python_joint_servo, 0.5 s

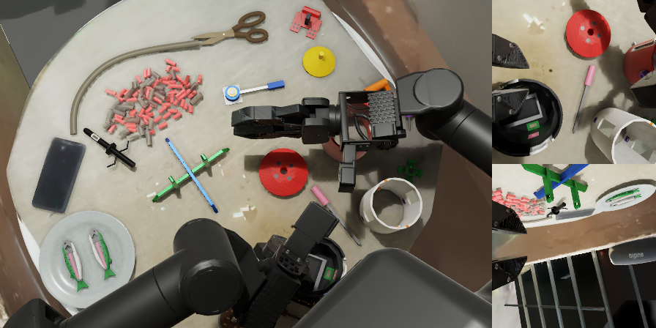R joints 11 -34 5 -88 64 -48 -14, 399 -131 148, 60 79 -9, 19 -4 98, 30. L joints -54 23 -91 -123 107 64 63, 174 -69 96, 10 -33 -94, -96 -28 0, 29. Camera 182 20 1005, 17 -13 -98, -61 -79 0
right.servo_j([0.187, -0.594, 0.086, -1.533, 1.114, -0.841, -0.236])
right.gripper.move(0.030)
left.servo_j([-0.938, 0.405, -1.583, -2.140, 1.864, 1.119, 1.105])
left.gripper.move(0.029)

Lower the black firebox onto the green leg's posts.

left.servo_j([-0.913, 0.400, -1.588, -2.111, 1.797, 1.111, 1.052])
